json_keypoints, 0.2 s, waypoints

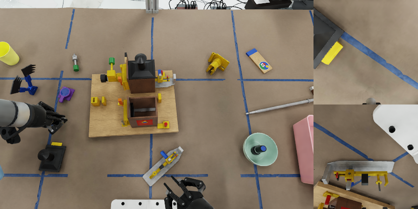R 174 -66 136, 55 47 -69, -66 75 -1, 27. L 405 340 43, 20 -28 -94, 81 58 0, 16. Camera 187 -18 796, 35 -1 -94, 0 -100 1
{"right": {"points": [107.7, -123.3, 218.3, 189.3, -84.0, 136.1, 158.1, -48.7, 135.5]}, "left": {"points": [381.4, 373.3, 156.2, 419.8, 350.6, 43.3, 390.2, 329.3, 43.4]}}

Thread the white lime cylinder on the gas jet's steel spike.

{"right": {"points": [107.8, -123.4, 218.2, 189.3, -84.1, 136.0, 158.1, -48.8, 135.4]}, "left": {"points": [350.6, 316.5, 181.4, 379.2, 286.0, 68.5, 361.8, 276.0, 68.6]}}
